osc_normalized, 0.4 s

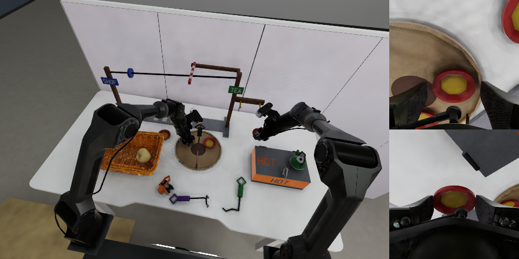R 453 -238 108, 27 34 -90, -75 66 2, 59. L 420 77 32, 15 -18 -97, 81 59 1, 68. Camera -95 -26 758, 62 8 -78, 17 -98 3

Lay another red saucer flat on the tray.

[-0.158, 0.300, 0.020, 0.001, 0.001, 0.061, 0.65, -0.017, 0.126, 0.134, 0.002, 0.017, 0.175, -0.36]
